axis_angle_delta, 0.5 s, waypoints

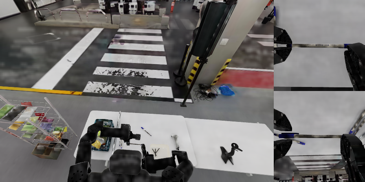R 373 -106 106, 85 17 -49, 50 -2 87, 19. L 393 45 110, -1 -3 -100, -100 4 0, 6. Camera -56 -59 1377, 70 3 -72, 5 -100 1

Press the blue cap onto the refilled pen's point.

right position: -2.9 -1.5 1.8; rotation: 0.78 -0.22 0.59 0.3; gripper: 2.0
left position: -0.3 0.1 -0.1; rotation: 0.02 -0.02 1.00 2.3; gripper: 0.0
